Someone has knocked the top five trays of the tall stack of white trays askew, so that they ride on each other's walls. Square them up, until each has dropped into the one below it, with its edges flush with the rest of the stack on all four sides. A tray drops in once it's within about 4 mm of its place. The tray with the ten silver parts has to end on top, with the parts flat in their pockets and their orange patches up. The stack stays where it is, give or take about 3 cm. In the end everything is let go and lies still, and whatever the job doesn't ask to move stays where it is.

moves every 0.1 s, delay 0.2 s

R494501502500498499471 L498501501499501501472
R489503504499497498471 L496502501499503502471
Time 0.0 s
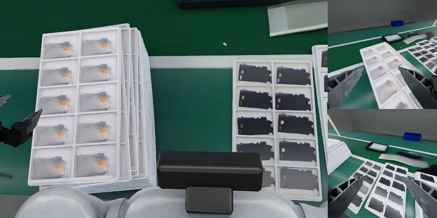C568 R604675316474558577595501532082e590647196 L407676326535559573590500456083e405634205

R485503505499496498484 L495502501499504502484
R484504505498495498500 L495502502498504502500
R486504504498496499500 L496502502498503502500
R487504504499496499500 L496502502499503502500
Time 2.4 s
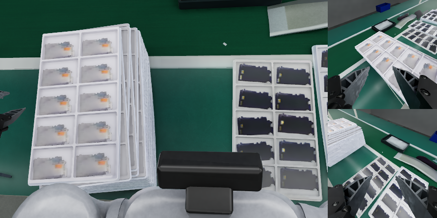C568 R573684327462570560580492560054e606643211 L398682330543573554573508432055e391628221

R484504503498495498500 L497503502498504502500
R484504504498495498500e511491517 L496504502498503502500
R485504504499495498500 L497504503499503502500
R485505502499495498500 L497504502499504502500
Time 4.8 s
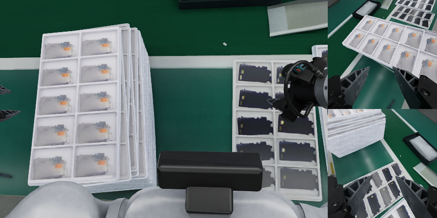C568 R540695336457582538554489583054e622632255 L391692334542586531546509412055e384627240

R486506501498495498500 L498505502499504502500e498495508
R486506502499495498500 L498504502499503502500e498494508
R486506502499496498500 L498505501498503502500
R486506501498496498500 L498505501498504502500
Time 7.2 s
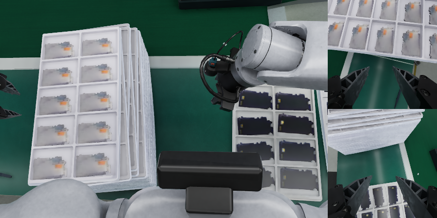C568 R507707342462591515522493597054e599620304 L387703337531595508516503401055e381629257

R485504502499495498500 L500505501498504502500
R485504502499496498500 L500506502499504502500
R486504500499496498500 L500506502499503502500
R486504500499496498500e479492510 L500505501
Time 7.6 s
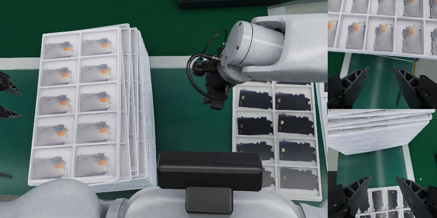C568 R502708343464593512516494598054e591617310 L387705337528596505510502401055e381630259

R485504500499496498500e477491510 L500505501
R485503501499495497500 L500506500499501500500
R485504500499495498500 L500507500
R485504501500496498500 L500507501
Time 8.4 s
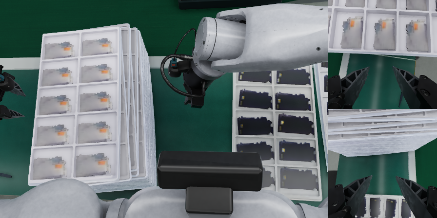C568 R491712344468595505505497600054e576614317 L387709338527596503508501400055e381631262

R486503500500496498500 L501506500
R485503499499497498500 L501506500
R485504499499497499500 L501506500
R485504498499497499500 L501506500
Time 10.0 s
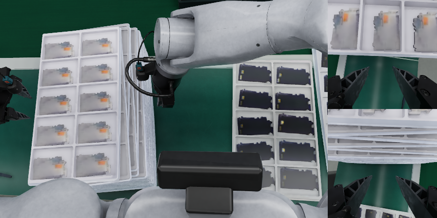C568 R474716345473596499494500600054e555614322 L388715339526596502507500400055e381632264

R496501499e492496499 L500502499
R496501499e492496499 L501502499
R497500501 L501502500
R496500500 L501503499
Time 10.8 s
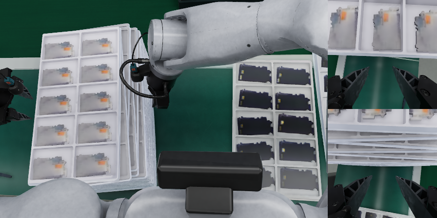C568 R471716344473596499494500600054e552614323 L388716339526596502507500400055e381632264

R495500499 L501502500
R496500499 L500502500
R498500499
hold
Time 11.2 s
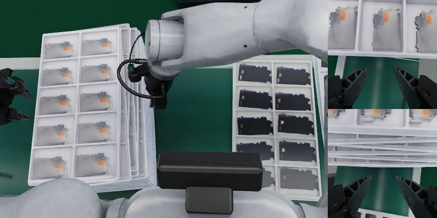C568 R470716344473596499494499600054e550614323 L388716339526596502507500400055e381632265

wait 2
R496501499 L506501500
R493501498499499500500 L512501500
R492501497 L515500499
R493501498 L512500499
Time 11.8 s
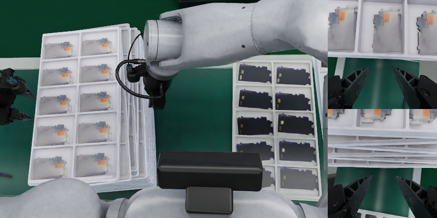C568 R469717344473596498494500600054e550615323 L390717339526596502507500400055e381632265

R493500498 L512500499
R494500499 L514500500
R494500499 L514500501
R495500499 L510500501
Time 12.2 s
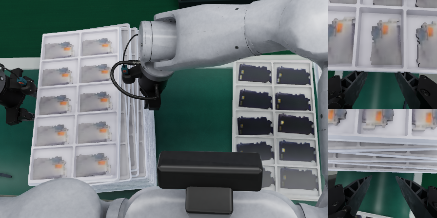C568 R466717344473596498493500600054e547615323 L395717339526596502507500400055e381632264

R496500500e493496498 L509500501
R498500500e494495498 L510500501
R499500501 L511499501
L511499501
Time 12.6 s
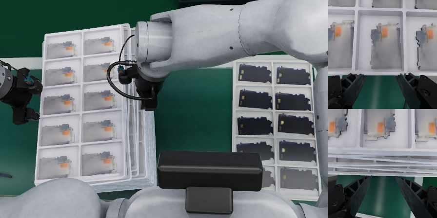C568 R464717343473596497493501600054e545615323 L399717339526597502507500400055e381632264

R499500501 L509499502
L509499502
L508499502
L508499502
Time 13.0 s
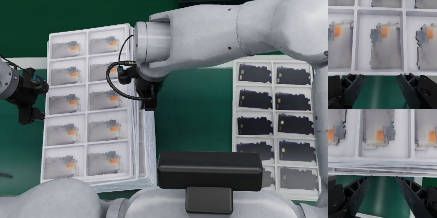C568 R464717343473596498493501600054e545615323 L402717339526597502507500400055e381632265

L508499502
L507499502
L507499501
L506498501
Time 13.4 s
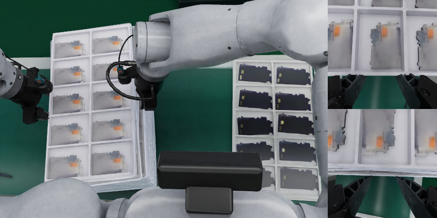C568 R464717343473596498493501600054e544615323 L405717339526597502507500400055e381632265

L506498501
R499499500 L506499502
R498499500 L506499502
L506498502
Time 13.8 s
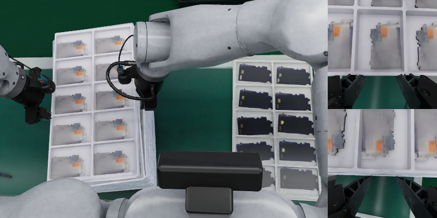C568 R464717343473596498493501600054e544615323 L406717339526597502507500400055e381632265

R498500499 L506498501
Re496496498 L506498502
R498500499e495496498 L506498502
R498500499 L507498502
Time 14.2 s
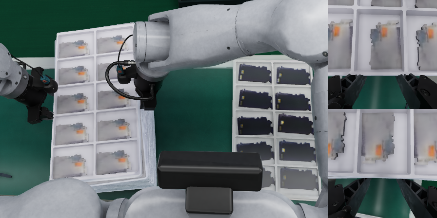C568 R464717344473596498494501600054e544615322 L408717339526597501507500400055e381632265

R497500499 L508498502
R497499498 L509498502
R497499498 L508498502
R497499498 L508498502
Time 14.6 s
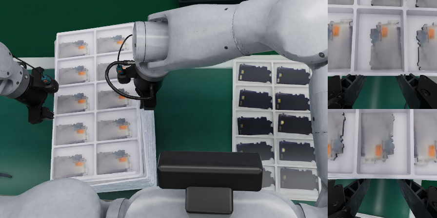C568 R464717344474597498494500600054e543614322 L408718339525597502508499400055e381632265

R497499498 L508498502
R497499498 L508498502
R497499498 L508498502
R497499498 L508498502
R497499498 L508498502
R497499498 L508498502
R497499498500499500528 L509498502501501498528
R498499498500499500528 L510498502501501498528
R498500497500500501517 L509498501500501498516
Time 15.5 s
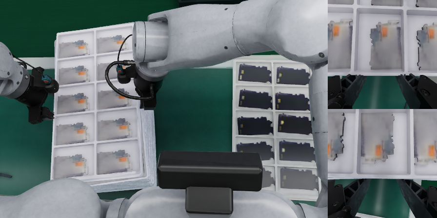C568 R464717344474597498494500600060e543614322 L408718339525597502508500400061e381632265

R497500497500500501515 L508498500
R500500491499499501511 L505498505
R503501483 L501498511
R505501479 L498498515
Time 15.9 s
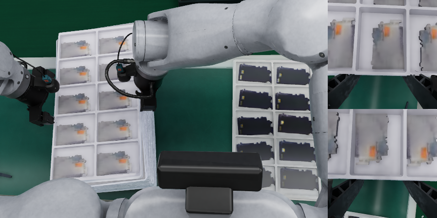C568 R464717345474597500494498600080e543613322 L408718340525597502508500400082e381632266

R507501478 L495498515
R506502482497499499500 L496498509
R505502482 L498498510
R506503477 L497498514
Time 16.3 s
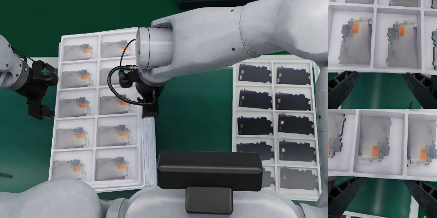C568 R465716342472596501493497600083e546612322 L407718344527596502507500400083e382634270

R506503473497499499500 L497498517
R507504470496499498500 L498498516
R506504472497499498500 L498498516
R505502483 L497498516
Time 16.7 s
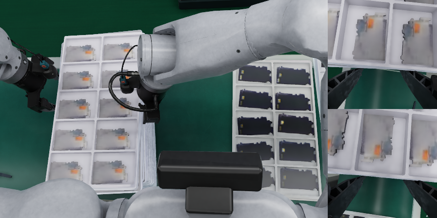C568 R466716336472596500494498600083e548611322 L406717349527596501507499400083e383635274

R506501485 L497498516
R506501486 L498498514
R505500486 L499498514
R504500486e498494498 L498499515
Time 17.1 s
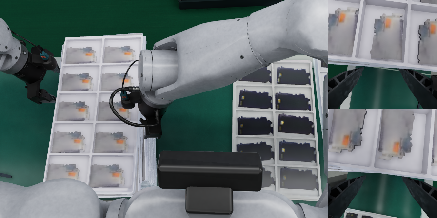C568 R467717328473596499493499600083e549611322 L405717355527596501507499400083e384637279

R504500485e497493498 L498499517501500501500
R505501485500499498500 L498498517
R505501484 L499497516
R504501485 L499498516500500501500
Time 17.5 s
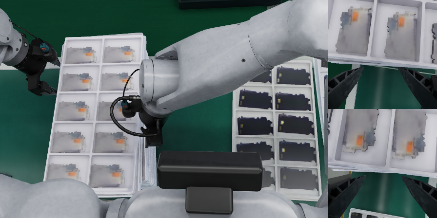C568 R467717323473596499494500600083e549609321 L405718361526597502507500400083e386638285

R504501484500500498500 L499498516e506496516
R504501487 L500498513e505495513
R504500486 L497498513
R505500486e495493497 L498498515500500501500
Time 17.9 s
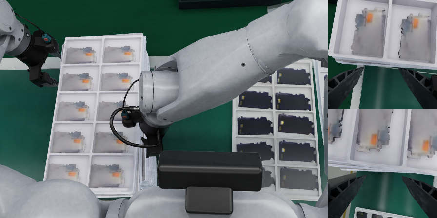C568 R468717317474597498494500600083e548609321 L404717366525597502507500400083e389639290

R504500484500499498500e494493497 L499499515
R505501486501499497500 L499499516
R504501484 L498499515
R505501484 L498498515500500501500
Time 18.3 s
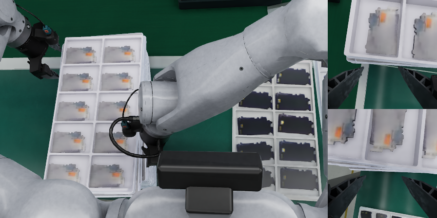C568 R469717311475597499494500600083e547607320 L404717372524597501507500400083e392639296

R504500483 L498498515e510495516
R503500486 L499499513e509494514
R503500487500500498500 L497498513501501502500
R503500486500502496500 L499498515501502503500
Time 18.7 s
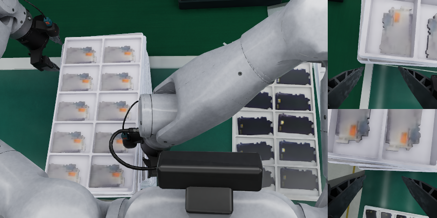C568 R469717306477597499494500600083e546607320 L403717378523597501507499400083e397639302

R503501483500502496500 L500499516500503503500
R503501483500501497500 L500499515500503503500
R503500484500501497500 L499499515500503503500
R502500490e491496497 L500498510
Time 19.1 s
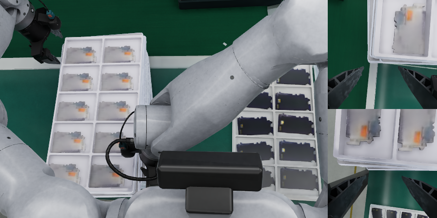C568 R470717300480598499498500600083e542606320 L403717383519598501504500400083e402638308

R499500491500506499500 L503498509500507500500
R498501491500513499500 L503499509500513500500
R499501492500508499500 L503499507500508500500e515496513
R497500496500509499500 L505500502500510500500e508495507
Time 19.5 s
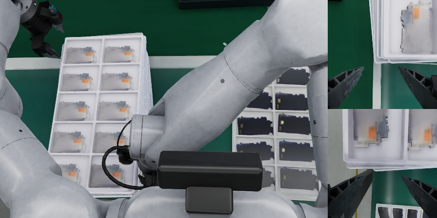C568 R469717296482598501507500600083e539605319 L403717387518598499494500400083e408639314

R494500499500515500500 L502498499500516502500
R493500500501515500500e495509502 L508498500500517501500
R494500500500513499500e496511503 L508499500500514500500
R493500498499511500500 L506499499500512500500
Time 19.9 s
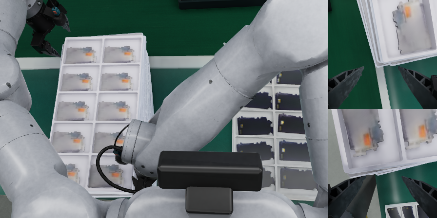C568 R467717295483598505526500597083e536606318 L405717388517598496475500403083e412638317

R493500500500510501500 L505499499500510500500
R494500501500508500500 L506499499500509500500
R495500501500507500500e500513504 L505499499500508500500
R495500501500507500500e502516506 L505498499500508500500
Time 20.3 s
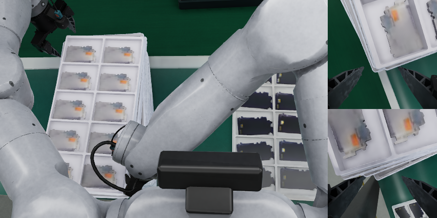C568 R465717296484599507542500591083e534609319 L408717387516598493459500409083e413638318

R496501499499506500500 L503498499500506500500e500491501
R496500501499506501500 L503499500500506500500e501490501
R497500502500506500500 L499499499500506502500
R497500502500505500500e503516505 L504498500501506500500
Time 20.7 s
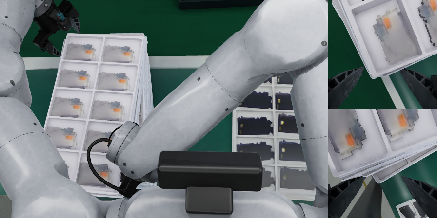C568 R463717296485599509550500586083e534613320 L410717387516598491450500413083e414636318

R496500502500505500500e505520506 L504498499500506500500
R496501500499506501500 L502499498500505500500
R496500501500505501500 L502499499500505500500
R496500502500505500500 L503499499500505500500
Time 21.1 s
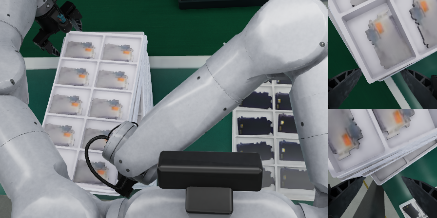C568 R462717297486599510557500582083e534617321 L411717386514599490443500418083e414635318

R495500503500505500500e503519504 L503499498500505500500
R495499505501505500500e505523505 L505499498500505499500
R495500506500506501500 L504500497499505500500e502492502
R496500508501504501500 L503501497499504500500e503492502
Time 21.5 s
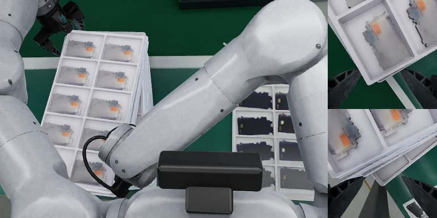C568 R461717295487599510562500579083e534621322 L412717387513599490438501422083e414634318

R497499510502503501500 L500500497499503501500
R498499511502502501500e504508502 L501501497
R498499511502502500500e504508502 L502501497
R498499511502502500500 L501501497
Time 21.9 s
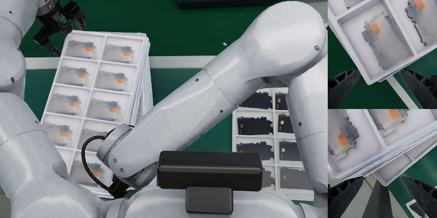C568 R460717294487599508564502577083e534625323 L412717387513599490436501423083e414632318

R498499511503502501500 L501501497
R498499511503502501500 L501501497
R498499511503502501500 L501501497
R499499511 L501501497
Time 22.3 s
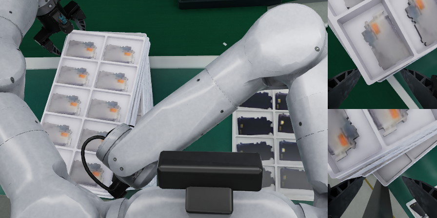C568 R460717294487599508564502576083e535627323 L413717387513599490435501424083e414632318

R499499511 L501501497
R499499511 L501501497
R499499511 L501501497
R504499509502493500500 L495501499499493500500
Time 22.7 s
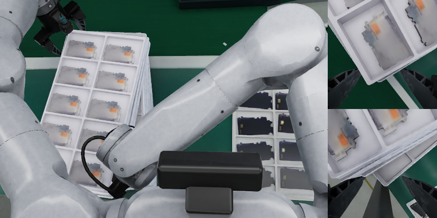C568 R460717294487599509565502576083e535626323 L413717387513599490435501424083e414632319

R510499507502485500500 L490501501499485500500
R509499504502491500500 L493501502499490500500
R510500499500490500500 L493500503500489500500
R512501497500483500500e515501503 L492500504500484499500
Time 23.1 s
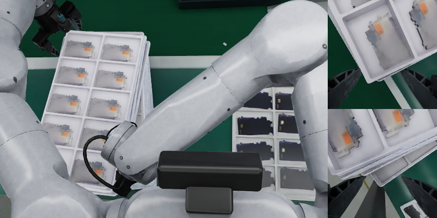C568 R462717296485598509556500583083e538625323 L410717387514599491445500417083e414633319

R515501498500481500500e518501503 L488500502500482499500
R514501497500482500500 L488500502500481499500e500502500
R515501499500482501500 L489500501500481498500
R515501501500482501500 L485500499500482499500
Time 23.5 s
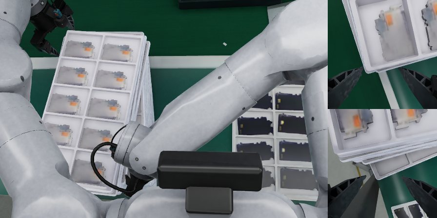C568 R465717295482598506535500594083e543625324 L407717388517598494465500406083e415635319

R515501506500483501500 L489500494500483498500
R513501509500484501500 L489499490500483497500
R510501507499490501500e512488499 L493498492500489498500
R505501508499495500500e503480498 L496498490500494499500
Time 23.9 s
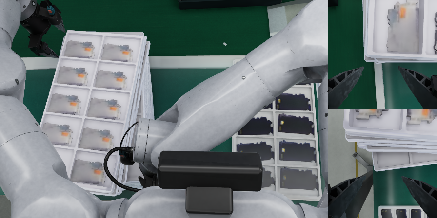C568 R470716297479598502508499600083e551625324 L402717387520598498492500400083e412635317

R503500516501496500500 L499499488500496498500
R502501516501496500500 L497498485500496498500
R502501515500497500500e500483497 L497498485500496499500
R502501514500497500500e496478496 L498498486501497499500
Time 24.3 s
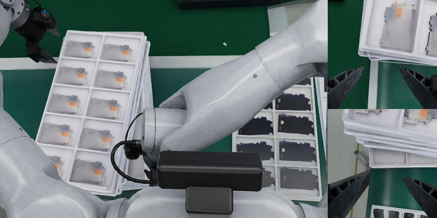C568 R471716300477597500498500600083e554621324 L400717383522598500502500400083e404632311

R502500519502496500500 L497499486501496498500
R502501511 L498499490500497498500e493492491
R502501510e496487497 L498499490e494491492
R502501511500500500500e495484496 L498498488
